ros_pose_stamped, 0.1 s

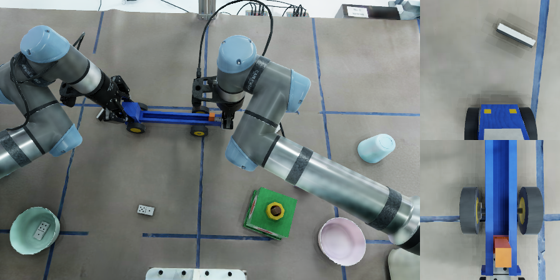R 543 -75 53, 0 -1 -100, 100 -3 0, 37. L 550 213 72, -2 -34 -94, 100 -1 -2, 47. Camera 195 -22 807, 35 0 -94, 2 -100 1
right_pose: {position: {x: 0.5432, y: -0.0745, z: 0.0532}, orientation: {x: 0.717, y: 0.697, z: -0.002, w: 0.001}}
right_gripper: {position: 0.0368}
left_pose: {position: {x: 0.5497, y: 0.2130, z: 0.0720}, orientation: {x: 0.698, y: 0.695, z: -0.129, w: 0.116}}
left_gripper: {position: 0.0473}

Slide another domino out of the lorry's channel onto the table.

right_pose: {position: {x: 0.5414, y: -0.0726, z: 0.0518}, orientation: {x: 0.716, y: 0.698, z: -0.003, w: 0.002}}
right_gripper: {position: 0.0325}
left_pose: {position: {x: 0.5497, y: 0.2131, z: 0.0719}, orientation: {x: 0.697, y: 0.695, z: -0.128, w: 0.115}}
left_gripper: {position: 0.0063}
